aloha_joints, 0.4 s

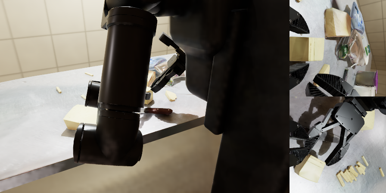R joints -21 -40 40 -140 -58 75 -10, 310 5 93, 28 58 -76, 89 -46 -2, 14. L joints 20 21 -11 -122 -3 22 -39, 365 39 49, 51 -76 -42, -83 -56 0, 62. Camera -426 426 504, 79 -40 -47, -45 -89 0
[0.342, 0.359, -0.200, -2.126, -0.046, 0.393, -0.688, 0.59, -0.374, -0.707, 0.690, -2.447, -1.007, 1.318, -0.174, 0.14]

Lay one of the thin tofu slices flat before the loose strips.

[0.321, 0.382, -0.228, -2.114, -0.021, 0.401, -0.657, 0.59, -0.658, -0.716, 0.887, -2.201, -0.825, 1.170, 0.143, 0.14]
